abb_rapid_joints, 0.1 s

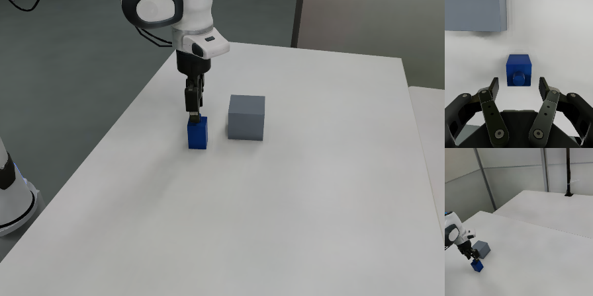R joints 35 -4 -8 -132 -2 129 18, 445 230 97, 0 0 -100, 19 -98 0, 68. Camera 722 -545 617, -21 77 -61, 97 26 0
MoveAbsJ [35.1,-4.4,-7.6,-132.2,-2.1,128.8,18.1], vmax, fine, tool0;
g_MoveTo 67.7;

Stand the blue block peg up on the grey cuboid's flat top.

MoveAbsJ [35.0,-2.6,-7.6,-133.3,-1.9,131.8,17.9], vmax, fine, tool0;
g_MoveTo 68.1;
